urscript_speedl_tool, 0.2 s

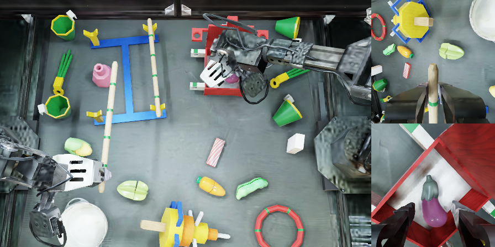R 114 858 379, 12 98 13, 73 -17 66, 49. L -167 703 76, 48 88 -3, -88 48 5, 9. Camera 908, 0 97 26, 100 0 0

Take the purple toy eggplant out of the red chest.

speedl(in_tool([-0.003, 0.002, 0.019, 0.00, 0.00, 0.00]), a=5) # right
rq_move(53) # right
speedl(in_tool([0.000, 0.000, 0.000, 0.00, 0.00, 0.00]), a=5) # left
rq_move(255) # left
